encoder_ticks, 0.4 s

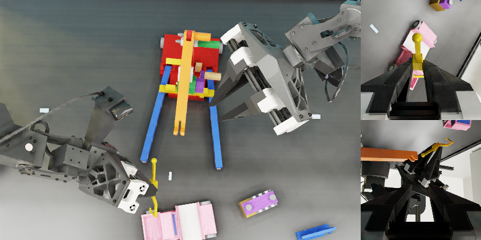R joints -14 -12 29 48 49 107, 28 -57 223, -35 65 -67, -88 -48 0, 20. L joints -11 -1 47 -13 -2 -53, -73 52 108, -14 -71 -69, -50 -55 67, 11. Camera -149 -10 780, 27 2 -96, 3 -100 -1
1884,1907,2382,2593,2601,3262,20,1927,2034,2584,1895,2021,1446,11

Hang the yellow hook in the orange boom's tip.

1884,1907,2382,2593,2601,3262,21,1960,2049,2578,1980,1946,1599,0
